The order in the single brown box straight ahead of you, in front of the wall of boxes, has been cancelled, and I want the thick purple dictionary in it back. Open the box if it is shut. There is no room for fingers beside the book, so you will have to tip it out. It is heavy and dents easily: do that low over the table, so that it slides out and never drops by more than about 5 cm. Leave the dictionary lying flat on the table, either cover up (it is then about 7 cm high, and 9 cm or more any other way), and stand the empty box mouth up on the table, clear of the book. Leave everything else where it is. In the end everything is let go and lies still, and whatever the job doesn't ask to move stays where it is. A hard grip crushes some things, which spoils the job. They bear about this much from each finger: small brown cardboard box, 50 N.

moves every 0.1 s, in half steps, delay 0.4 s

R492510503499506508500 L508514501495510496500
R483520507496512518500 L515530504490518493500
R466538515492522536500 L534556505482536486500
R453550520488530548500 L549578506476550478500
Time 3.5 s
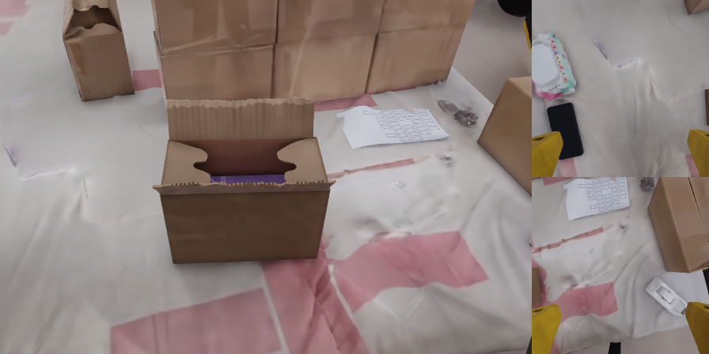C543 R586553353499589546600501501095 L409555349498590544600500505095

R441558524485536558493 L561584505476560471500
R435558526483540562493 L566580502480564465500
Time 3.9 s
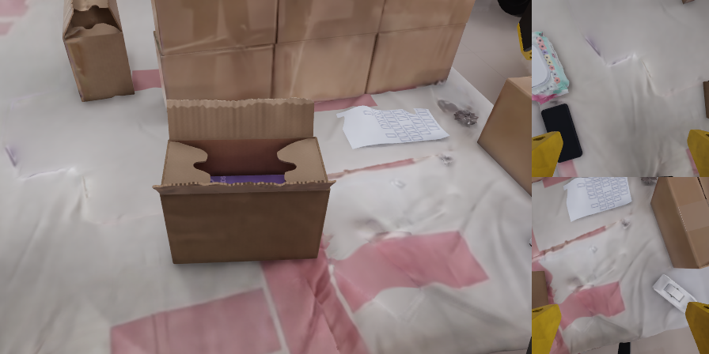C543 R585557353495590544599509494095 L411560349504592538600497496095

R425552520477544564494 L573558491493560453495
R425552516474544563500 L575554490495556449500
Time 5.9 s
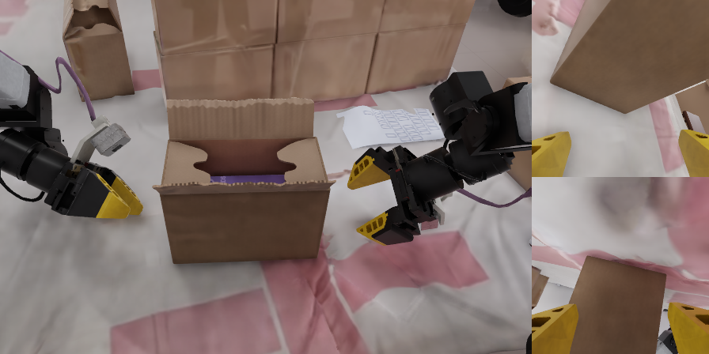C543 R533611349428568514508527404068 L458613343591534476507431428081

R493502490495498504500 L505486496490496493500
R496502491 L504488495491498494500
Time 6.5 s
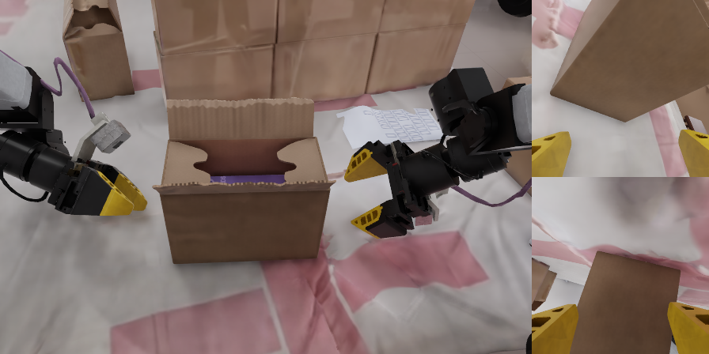C543 R532610350426566515505527404068 L459612344593530478506431428081

hold
hold
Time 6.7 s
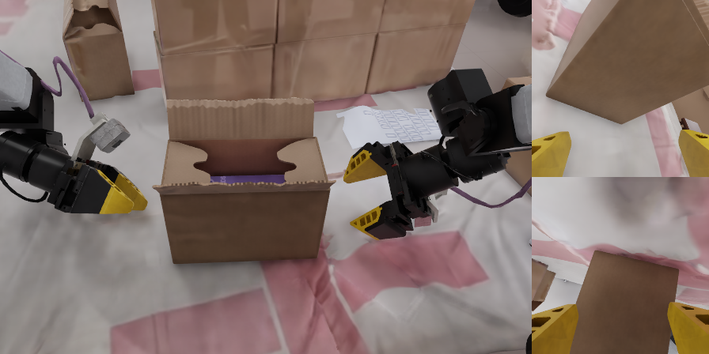C543 R532610350426566514506527404068 L459611343593529478505429429081

hold
R486508501502500499500 L518502504506500501500
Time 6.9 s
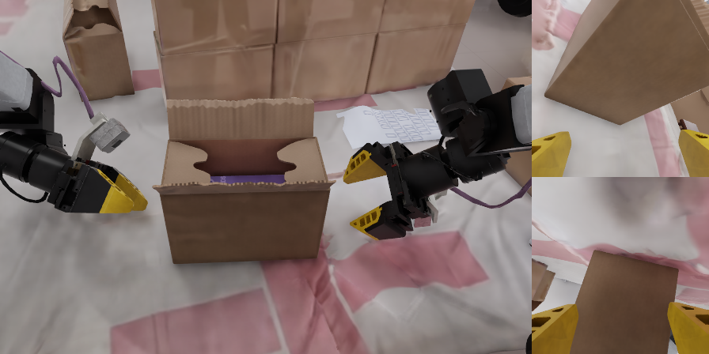C543 R532610350426566514506527404068 L459611343593528478505429430081

R470516502506502498500 L538502507510498500500
R455518506508504497500 L554496513513498498500
R450516517509508496500 L561484520518496494500
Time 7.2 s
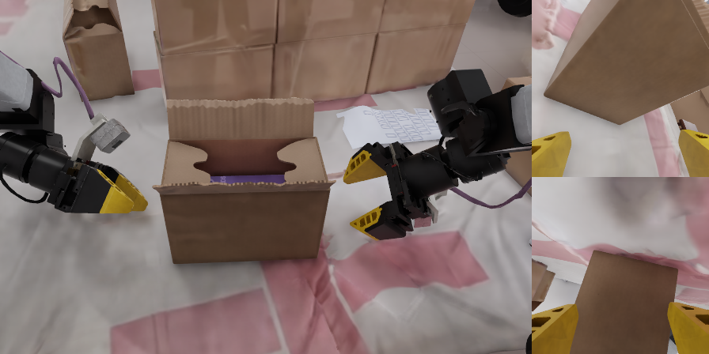C543 R532610350426566514506526404068 L459611343593528478505429430081

R460506527510510497500 L552476527518494494500
R470500530510512500500 L539478526515494494500
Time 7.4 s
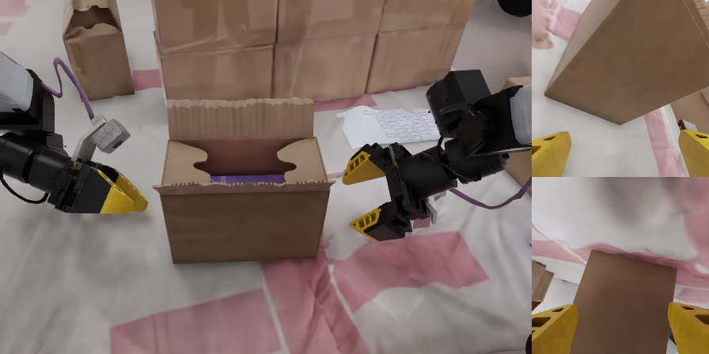C543 R530611348426566512507526404068 L461612343593528478505428431081

R478494524508508501500 L529482523511496495500
R480492517507504502500 L523484518511498495500
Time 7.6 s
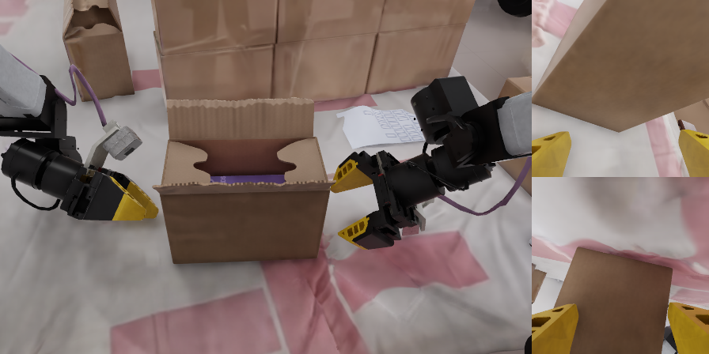C543 R525613346426566511509526404068 L466612342593528477504429430081

R465474506509492513500 L527482513511500492500
R449458495511482522500 L531482509512502489500
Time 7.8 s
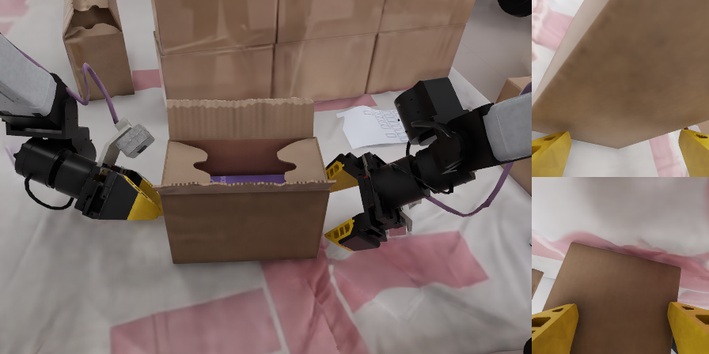C543 R522613347426566512508527404068 L469611342593528478504430429081

R435440486512472531500 L538482507511504485500
R422424475512464541500 L542482506510506483500
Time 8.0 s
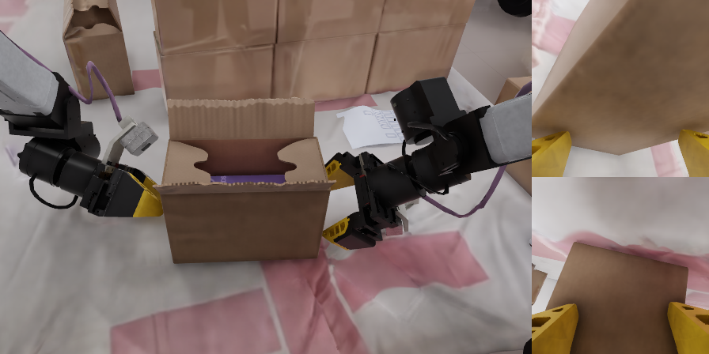C543 R522613348427567514506527404068 L470611343594528479505429430081

R423426477514466539500 L541482505510506483500
R426426477511466539500 L541482505510506483500
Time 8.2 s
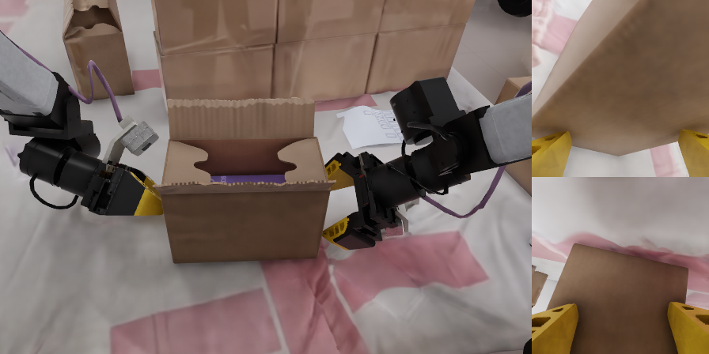C543 R522614348427567514506526404068 L470611343594528479506428431081

R426426477511468539500 L541480505510506483500
R426426477511468539500 L541480505510506483500
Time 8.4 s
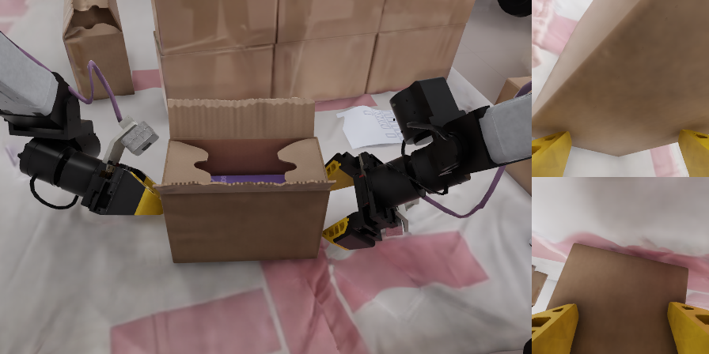C543 R522614348427567514506527404068 L470611343594528480506428431081

R426426477511468539500 L541482505510506483500
R426426477511468539500 L541480505510506483500
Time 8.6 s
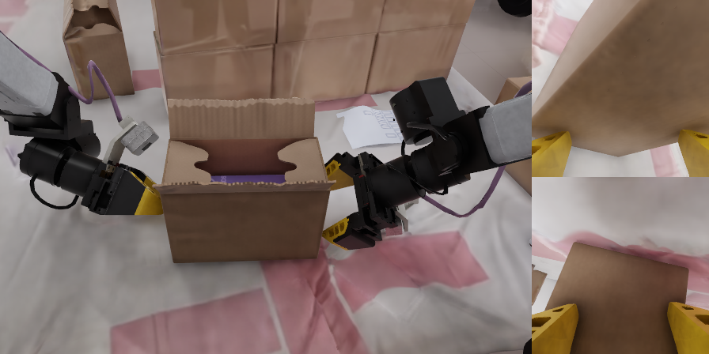C543 R522613347427567514507527404068 L470611343594528480506428431081

R426426477511468539500 L541480505510506483500
R426426477511468539500 L541482505510506483500
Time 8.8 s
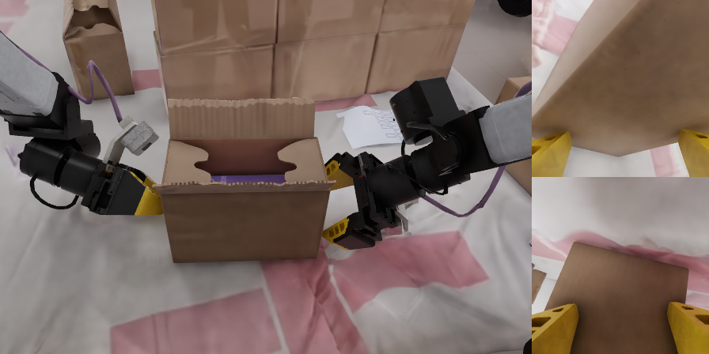C543 R522613347427567514507527404068 L470611343594528480506428431081

R421410481517466544500 L539468509516504481500
R417394484527462550500 L534454512520504480500
R406368487541454559500 L527432517533502478500
R397342488556448570500 L522410523545500477500
R389342494571440577500 L510406530563500478500
R386344494579434581500 L502408536577502480500
R385358492587430578500 L501418539586502479500
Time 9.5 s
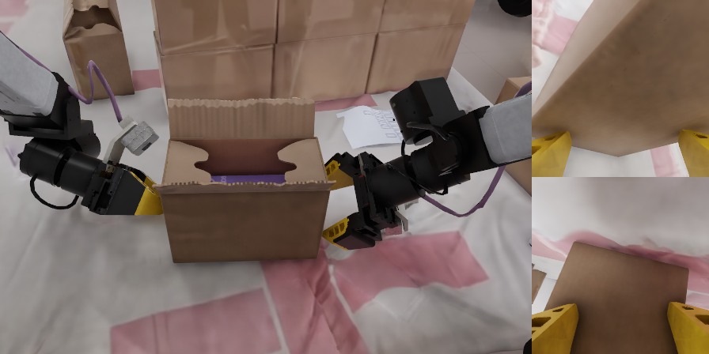C543 R522613347427566514507528404068 L470611343594528480506428431081

R389374487588428572500 L502430540589504482500
R391384486592426569500 L502436540591504483500
